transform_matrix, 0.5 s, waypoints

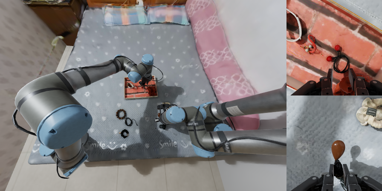R 109 -166 82, 0 -1 -100, 10 -99 1, 21. L 447 -59 73, 0 0 -100, 55 -84 0, 35. Camera 72 -3 766, 35 -4 -94, -5 -100 2
right matrix: 0.995 0.101 0.004 0.109 0.101 -0.995 -0.005 -0.166 0.004 0.005 -1.000 0.082; gripper: 0.021
left matrix: 0.837 0.547 -0.003 0.447 0.547 -0.837 0.002 -0.059 -0.001 -0.004 -1.000 0.073; gripper: 0.035

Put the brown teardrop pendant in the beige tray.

right matrix: 0.995 0.102 0.004 0.109 0.102 -0.995 -0.004 -0.167 0.004 0.005 -1.000 0.082; gripper: 0.000
left matrix: 0.776 0.631 0.005 0.274 0.631 -0.776 -0.002 -0.033 0.002 0.004 -1.000 0.104; gripper: 0.036
